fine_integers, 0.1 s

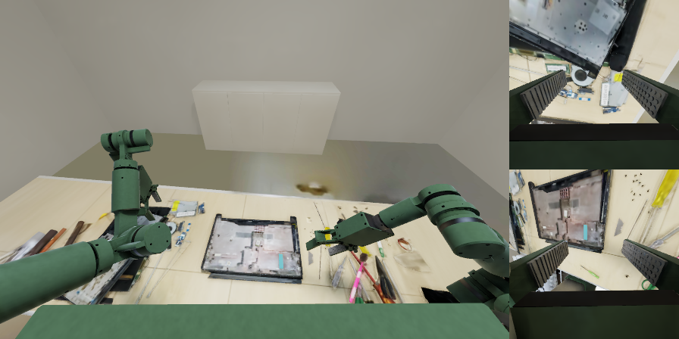R 359 -199 151, 9 45 -89, 0 -89 -45, 84. L 547 431 107, 0 0 -100, 99 12 0, 84. Base. Camera 111 2 724, 75 1 -66, 0 -100 -1
35851,-19911,15077,-26715,271,-1209,8358,54713,43119,10702,20856,23494,52,8426,0,0,0

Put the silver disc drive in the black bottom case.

35853,-19909,15080,-26715,262,-1209,8498,54722,43109,10682,20854,23494,52,8518,-43,-1046,-159
